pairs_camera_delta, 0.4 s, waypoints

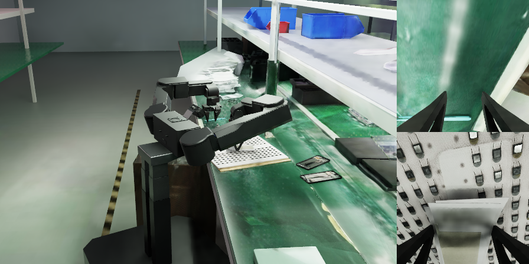R 182 67 1976, -2 95 32, -12 -32 94, 75. L 76 -72 2365, 0 94 35, -94 12 -31, 45. Base. Camera 776, 0 -94 -34

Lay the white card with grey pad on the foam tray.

R: position x=+0 y=+2 z=+7 rotation rx=+0.1 ry=-0.8 rz=-0.7 grip=-19 | L: position x=+0 y=+0 z=+0 grip=-1 | base forward=+0 left=+0 turn_left=+0.0
